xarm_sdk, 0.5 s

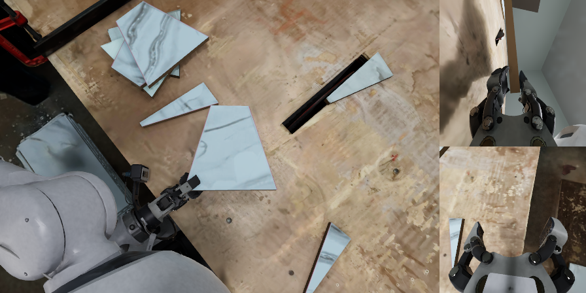R 453 -343 164, 78 21 -59, 28 -96 2, 121. L 182 216 92, 100 6 3, -3 0 100, 18. Camera 180 129 753, 14 18 -97, 82 -57 2
right.set_servo_cartesian([452.7, -343.4, 164.1, 178.3, -53.5, 17.6])
right.set_gripper_position(850)
left.set_servo_cartesian([182.2, 215.8, 91.7, 88.4, 0.1, 93.3])
left.set_gripper_position(127)

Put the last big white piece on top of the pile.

left.set_servo_cartesian([253.3, 335.0, 111.4, 86.5, 1.1, 126.7])
left.set_gripper_position(0)
